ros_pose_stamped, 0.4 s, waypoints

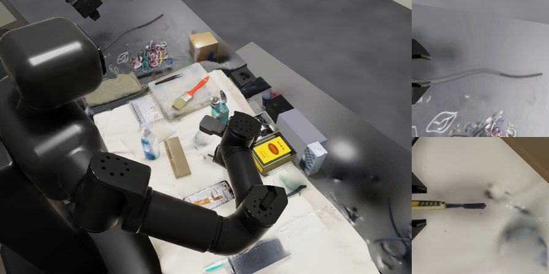R 421 -155 8, -4 13 -99, 93 36 1, 29. L 399 620 184, 38 19 -90, 1 -98 -20, 25. Camera -42 -571 1028, 38 44 -82, 76 -65 0
right_pose: {position: {x: 0.4209, y: -0.1547, z: 0.0081}, orientation: {x: -0.563, y: -0.824, z: -0.043, w: 0.053}}
right_gripper: {position: 0.0290}
left_pose: {position: {x: 0.3988, y: 0.6201, z: 0.1843}, orientation: {x: -0.976, y: 0.013, z: -0.193, w: 0.101}}
left_gripper: {position: 0.0253}

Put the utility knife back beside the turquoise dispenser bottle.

right_pose: {position: {x: 0.4202, y: -0.1544, z: 0.0073}, orientation: {x: -0.563, y: -0.824, z: -0.039, w: 0.054}}
right_gripper: {position: 0.0000}
left_pose: {position: {x: 0.3983, y: 0.6197, z: 0.1841}, orientation: {x: -0.976, y: 0.014, z: -0.193, w: 0.102}}
left_gripper: {position: 0.0262}
